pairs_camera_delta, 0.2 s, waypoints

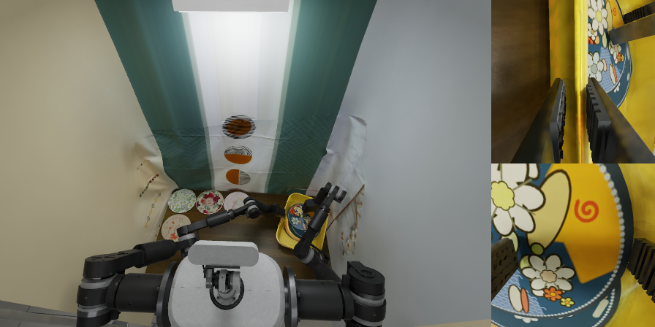R 396 304 1345, -8 64 76, 97 -12 21, 80. L 215 310 1301, 70 40 59, 69 -17 -70, 13. Camera 1276, -1 -63 -77

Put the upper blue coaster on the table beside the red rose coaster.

R: position x=+2 y=+5 z=+3 rotation rx=-0.4 ry=+0.4 rz=-0.3 grip=-1 | L: position x=-1 y=+2 z=+2 rotation rx=-0.1 ry=-0.1 rz=+0.2 grip=-13
